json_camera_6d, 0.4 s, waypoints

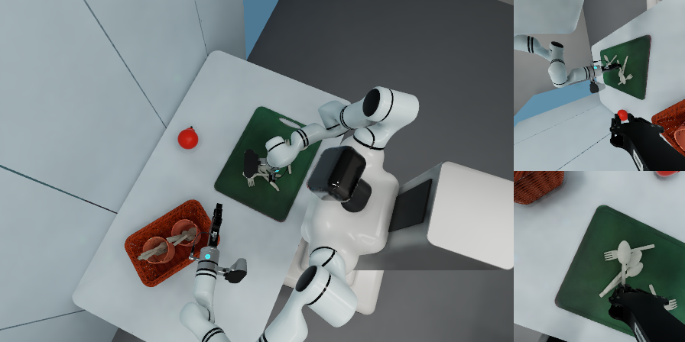R 57 15 1316, -2 25 97, 5 -97 26, 8. L -125 126 1064, 6 -77 63, -31 59 75, 27. Camera 1312, 0 -29 -96
{"right": {"position": [0.057, 0.015, 1.316], "rotation": [-0.999, -0.052, -0.010, 0.048, -0.966, 0.255], "gripper": 0.008}, "left": {"position": [-0.125, 0.126, 1.064], "rotation": [0.947, 0.246, 0.205, -0.314, 0.586, 0.748], "gripper": 0.027}}

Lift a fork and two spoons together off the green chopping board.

{"right": {"position": [0.057, 0.018, 1.316], "rotation": [-0.934, -0.349, 0.076, 0.356, -0.900, 0.250], "gripper": 0.000}, "left": {"position": [-0.113, 0.121, 1.063], "rotation": [0.971, 0.179, 0.157, -0.232, 0.562, 0.794], "gripper": 0.028}}
